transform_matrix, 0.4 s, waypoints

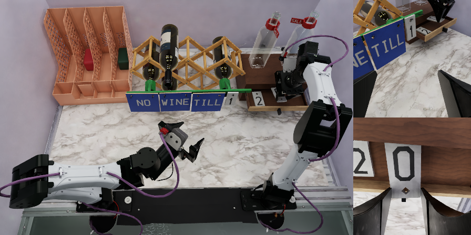R 383 -395 125, 31 3 -95, 7 -100 -1, 39. L 173 -10 236, 73 -67 9, -68 -74 0, 86. Camera -170 42 941, 49 -1 -87, -1 -100 0
right matrix: 0.948 0.074 0.311 0.383 0.067 -0.997 0.034 -0.395 0.312 -0.011 -0.950 0.125; gripper: 0.039
left matrix: -0.064 -0.677 0.734 0.173 0.058 -0.736 -0.674 -0.010 0.996 -0.001 0.086 0.236; gripper: 0.086

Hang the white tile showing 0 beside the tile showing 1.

right matrix: 0.939 0.072 0.337 0.379 0.068 -0.997 0.024 -0.395 0.338 0.000 -0.941 0.140; gripper: 0.000
left matrix: -0.063 -0.677 0.733 0.173 0.059 -0.736 -0.674 -0.010 0.996 0.001 0.087 0.236
